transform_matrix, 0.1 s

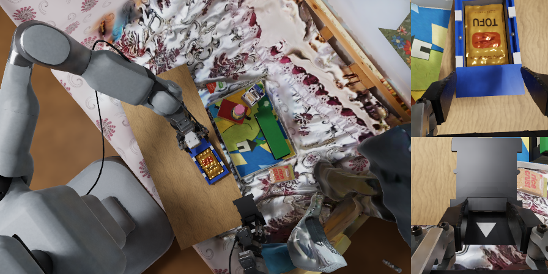R 401 -315 194, 38 35 -86, 92 -24 31, 40. L 421 -2 167, -5 -52 -85, -100 10 0, 66. Camera 438 -45 1390, 2 5 -100, 78 -63 -1
right matrix: 0.100 0.919 0.381 0.401 0.904 -0.243 0.351 -0.315 0.415 0.309 -0.856 0.194; gripper: 0.040
left matrix: -0.081 -0.995 -0.054 0.421 -0.846 0.098 -0.525 -0.002 0.527 0.003 -0.850 0.167; gripper: 0.066

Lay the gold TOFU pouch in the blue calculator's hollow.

right matrix: 0.100 0.919 0.380 0.401 0.904 -0.243 0.351 -0.315 0.415 0.309 -0.856 0.194; gripper: 0.000
left matrix: -0.081 -0.995 -0.057 0.420 -0.845 0.099 -0.525 0.000 0.528 0.005 -0.849 0.166; gripper: 0.067
